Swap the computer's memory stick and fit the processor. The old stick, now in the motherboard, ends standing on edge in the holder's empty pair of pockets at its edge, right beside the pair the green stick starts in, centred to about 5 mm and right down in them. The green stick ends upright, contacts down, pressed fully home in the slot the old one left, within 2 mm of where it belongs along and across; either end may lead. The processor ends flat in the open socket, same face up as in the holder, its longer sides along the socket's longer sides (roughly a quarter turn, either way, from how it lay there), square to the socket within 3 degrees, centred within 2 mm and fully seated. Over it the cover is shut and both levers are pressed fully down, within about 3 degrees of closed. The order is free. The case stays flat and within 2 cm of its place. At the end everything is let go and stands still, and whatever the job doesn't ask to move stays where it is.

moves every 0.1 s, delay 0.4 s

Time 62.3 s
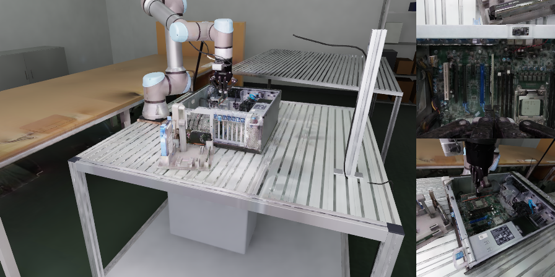C524 R519599574502600505407500537002

R494543525
R496526516
R498514509
R499507506
R499504504
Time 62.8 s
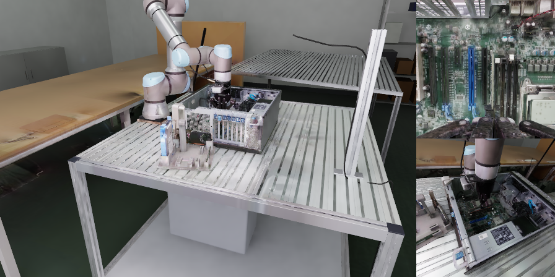C524 R520623583502600505407500537002

R499503503
R500502502
hold
hold
hold
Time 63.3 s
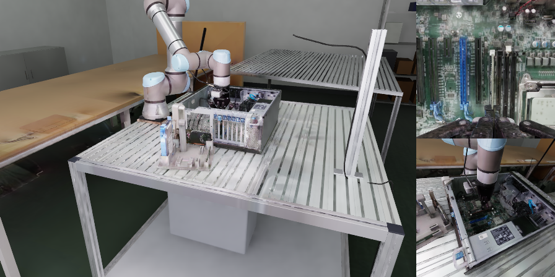C524 R519629587502600505407500537002

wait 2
R500500499
R500502499
R500503499
R500503499
R499504500
R499504500
R499504500
R499505500
R499505500
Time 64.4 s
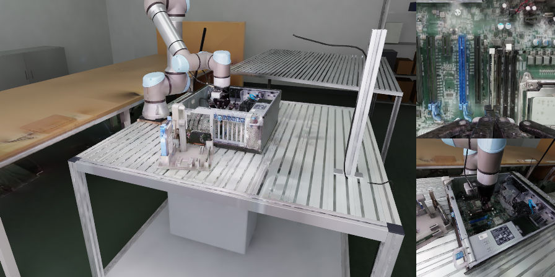C524 R519630588502600506407500537002

R499504500
R499504500
R499504500
R499504500
R499503500
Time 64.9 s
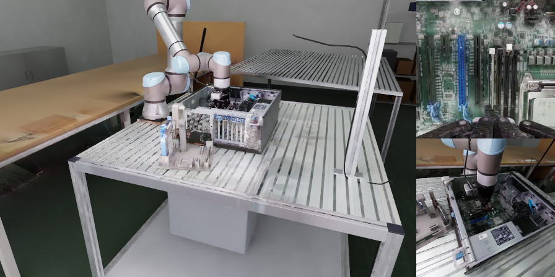C524 R519631588502600506407500537002

R499502500
hold
hold
hold
R499502499
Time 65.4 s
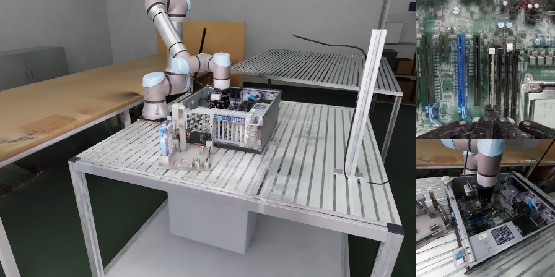C524 R519632588502600506407500537002

R499502499499500500499
R499502498
R499503499498500500499
R499503499497500501499
R500503500497500501499
R500503500496500502499
R500503501496500502499
R501503501496500502499
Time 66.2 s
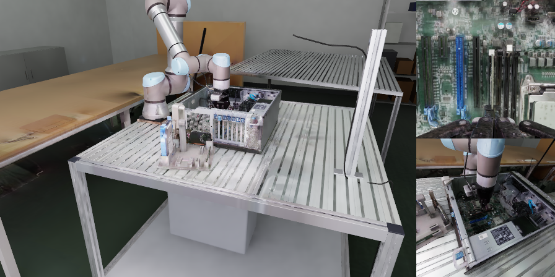C524 R518633587502600505407500537002

R501502501
R501502501
hold
R500502501
hold
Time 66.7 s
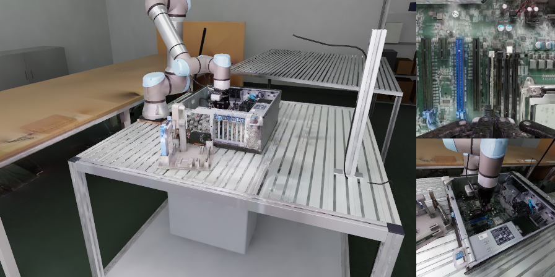C524 R518634587501600501407500537002

hold
hold
hold
hold
hold
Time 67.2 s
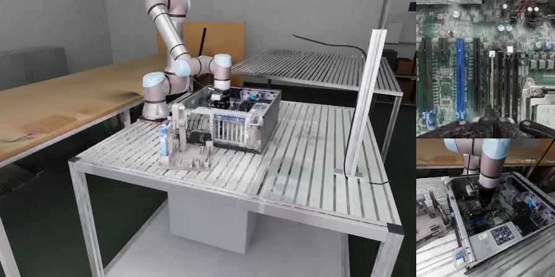C524 R518634587500600499407500537002

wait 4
R499498500
R499494499
R499495499
R500496499
R500498498
R501500498
R501501498
R501501498
R500502499
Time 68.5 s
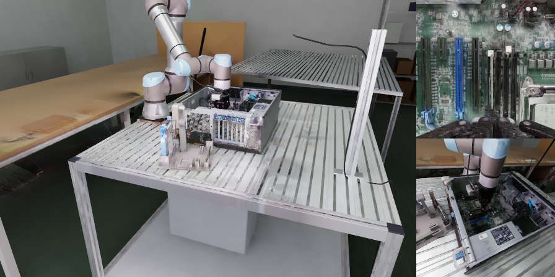C524 R518634587500600500407500537002

hold
hold
R500501500
hold
hold
hold
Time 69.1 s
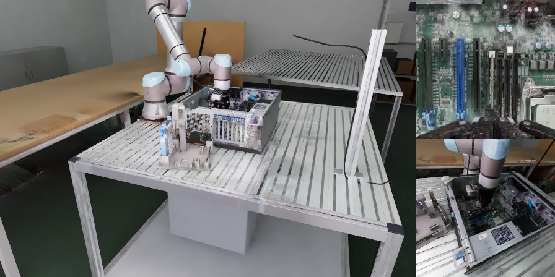C524 R518634587500600499407500537002

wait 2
R499498500
R499494500
R499495500
R499496500
R500498499
R501500498
R501501498
R501501498
R500502499
hold
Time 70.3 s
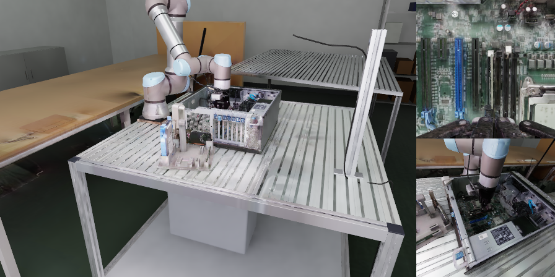C524 R518634587500600500407500537002

hold
R500501500
hold
hold
hold
hold
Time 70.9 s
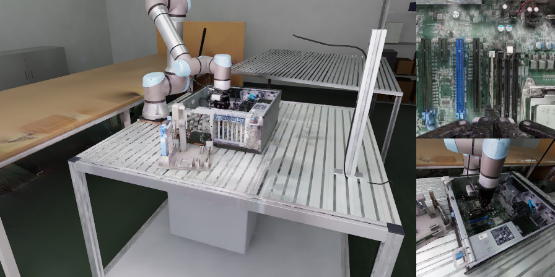C524 R518634587500600499407500537002

hold
hold
R500501500
R500502501
R500502501
R500502501
R500502500
R501502500
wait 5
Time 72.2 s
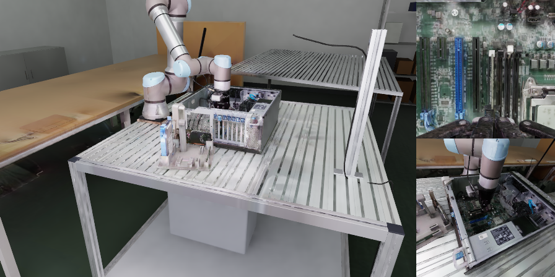C524 R518635587500600500407500537002

R500499500
hold
hold
hold
R500500500
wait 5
R500500500500500500514
R500500500500500500511
R500500500500500500511
R500500500500500500511
R500490500
R500481500
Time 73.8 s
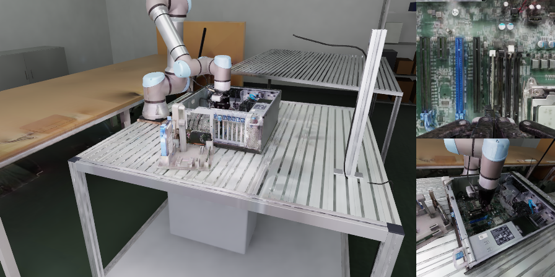C524 R518636587500600500407500537002

R503462499500500500540
R506445498500500499540
R516435495500500499540
R526431493500500499540
R536431490500500500540
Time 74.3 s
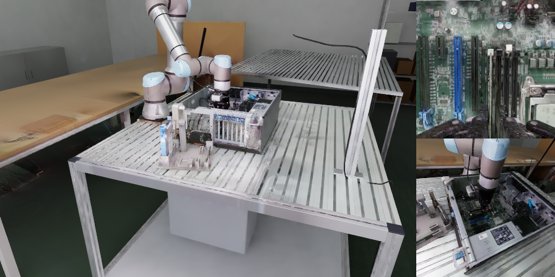C524 R518634588500600500407500537013

R544433488500500500540
R549434486500500500538
R551436486500500500538
R540452489500500500528
R528467493499500500513
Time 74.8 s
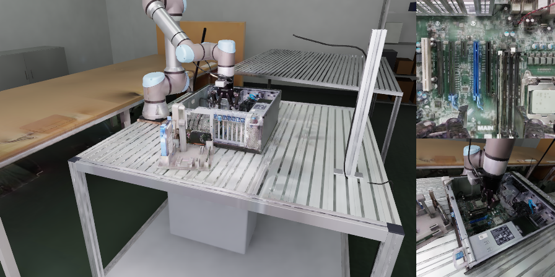C524 R524617586500600500407500537053

R516481496
R508490498
R504494499
R502497499
R501498500
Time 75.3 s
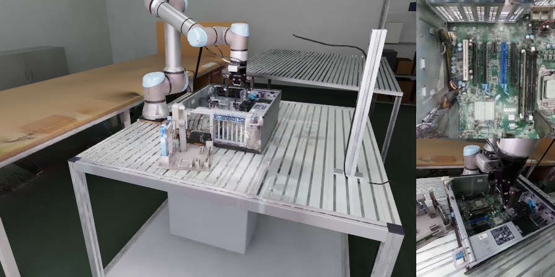C524 R536601582500600500407500537090

hold
hold
hold
hold
hold
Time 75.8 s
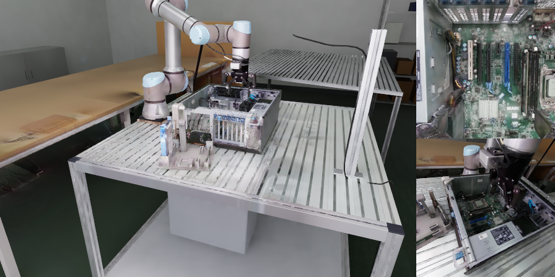C524 R538599582500600500407500537090

hold
hold
hold
hold
hold
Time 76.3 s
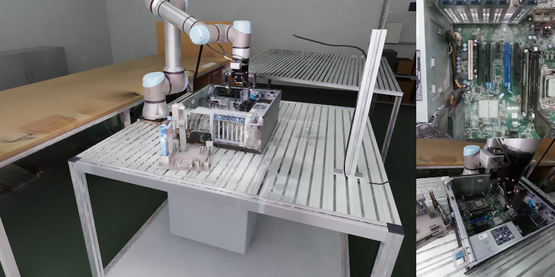C524 R538599582500600499407500537090

hold
hold
hold
hold
hold
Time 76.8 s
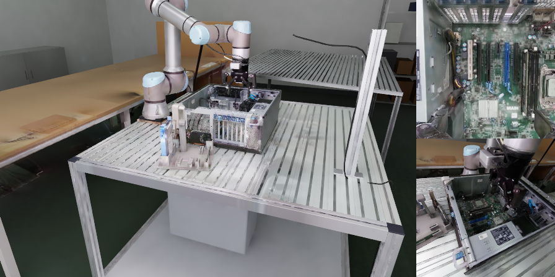C524 R538599582500600499407500537090

done
